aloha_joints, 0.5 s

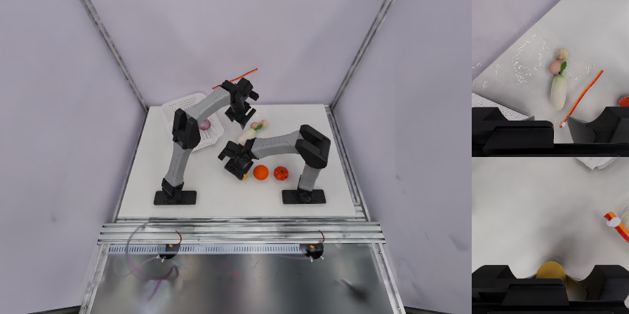R joints 69 96 58 -35 4 11, 111 -21 34, 16 25 -96, 84 -54 0, 54. L joints -42 125 122 -68 0 1, 342 4 145, 25 -21 -94, -67 -74 -1, 70. Camera -339 -6 955, 51 2 -86, 0 -100 -2
[-0.726, 2.174, 2.130, -1.191, -0.008, 0.012, 0.94, 1.206, 1.671, 1.005, -0.611, 0.063, 0.200, 0.73]

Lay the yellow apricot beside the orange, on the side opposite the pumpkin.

[-0.777, 2.372, 2.315, -1.279, 0.009, 0.041, 0.94, 1.206, 1.660, 1.004, -0.591, 0.072, 0.206, 0.40]
